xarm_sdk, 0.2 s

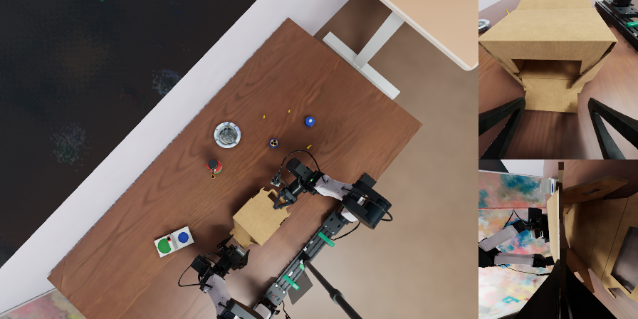R 239 -82 95, 10 95 -28, -2 -28 -96, 3. L 244 138 38, 1 -84 -54, -100 1 -3, 89. Camera 358 -5 1345, 10 -9 -99, -75 -66 -1
right.set_servo_cartesian([239.0, -82.0, 94.9, -106.2, -0.6, -6.1])
right.set_gripper_position(27)
left.set_servo_cartesian([244.1, 138.3, 38.5, -177.0, -56.9, -93.1])
left.set_gripper_position(793)

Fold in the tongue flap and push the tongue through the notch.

right.set_gripper_position(0)
left.set_servo_cartesian([250.4, 143.5, 31.7, -178.6, -55.8, -92.3])
left.set_gripper_position(843)
